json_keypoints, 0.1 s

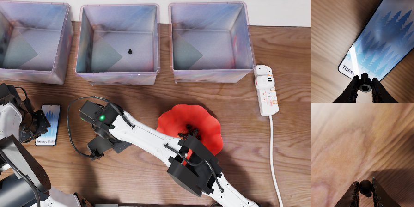R 239 162 46, -3 2 -100, 80 59 -1, 14. L 264 434 57, 2 4 -100, 55 -84 -3, 14. Camera 57 45 914, 35 0 -94, 2 -100 1
{"right": {"points": [242.7, 159.9, 166.3, 225.4, 152.0, 46.6, 252.7, 172.2, 46.2]}, "left": {"points": [262.3, 428.2, 176.6, 273.8, 419.3, 56.3, 255.2, 447.8, 57.2]}}

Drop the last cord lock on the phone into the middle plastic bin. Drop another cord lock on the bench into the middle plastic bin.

{"right": {"points": [242.8, 158.3, 181.4, 232.9, 157.0, 61.5, 249.0, 168.9, 61.7]}, "left": {"points": [261.7, 427.0, 187.9, 273.7, 424.6, 68.1, 262.7, 441.3, 68.3]}}
